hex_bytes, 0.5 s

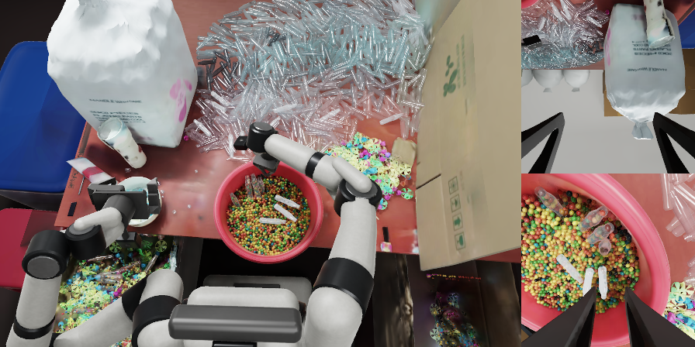R 12 1029 438, -2 98 -19, 41 18 90, 29. L -287 735 285, -1 60 80, -100 -2 0, 89. Camera 1182, -1 92 38, 100 1 0

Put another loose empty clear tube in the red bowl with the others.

A7D95A7956C0AB4B2589A80080080080080080001D
